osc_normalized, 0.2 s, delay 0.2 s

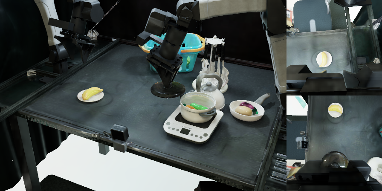R -131 -83 134, 1 36 -93, 100 0 1, 23. L -91 294 137, -42 7 -91, 13 99 2, 58. Camera -1070 -435 656, 79 37 -49, 42 -91 -1

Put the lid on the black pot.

[-0.001, -0.171, -0.003, 0.005, -0.003, -0.009, 1.00, 0.000, 0.000, 0.000, 0.000, 0.000, 0.000, -0.56]
